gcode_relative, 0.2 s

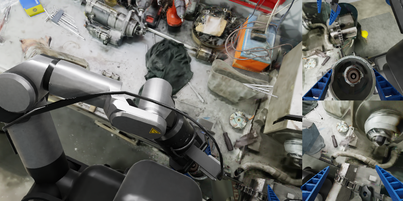R 244 -415 230, 54 20 -82, 37 -93 2, 101. L 193 -119 326, -19 -64 -74, -96 29 0, 78. Camera 141 10 996, 25 11 -96, 40 -92 0

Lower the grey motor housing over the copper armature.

T2 G91 G1 X0.1 Y-0.6 Z-7.6 A0.0 B0.0 C0.0 S37.1
